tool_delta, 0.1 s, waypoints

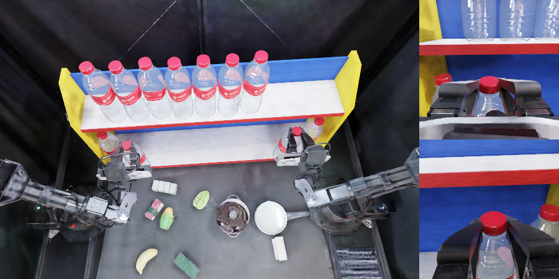R 259 758 366, -6 0 100, 100 1 6, 19. L -264 753 320, -6 1 100, 100 1 6, 22. Camera 1038, -1 91 41, 100 1 0

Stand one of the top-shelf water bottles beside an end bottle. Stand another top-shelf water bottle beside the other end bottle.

R505502510500504498481 L506490515498502497478
